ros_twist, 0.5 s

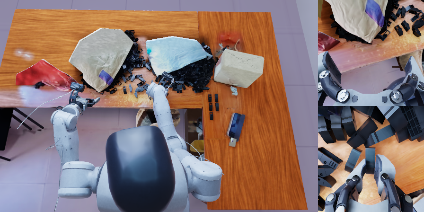R 546 -89 17, 41 -17 -90, -51 -86 -7, 14. L 450 336 185, 76 -24 -60, -27 -96 4, 126. Camera 25 -49 1323, 30 -1 -95, 1 -100 1

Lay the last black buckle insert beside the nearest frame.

right_twist: {linear: {x: -0.018, y: 0.011, z: 0.084}, angular: {x: 0.00, y: 0.00, z: 0.00}}
right_gripper: {position: 0.000}
left_twist: {linear: {x: 0.000, y: 0.000, z: 0.000}, angular: {x: 0.00, y: 0.00, z: 0.00}}
left_gripper: {position: 0.126}
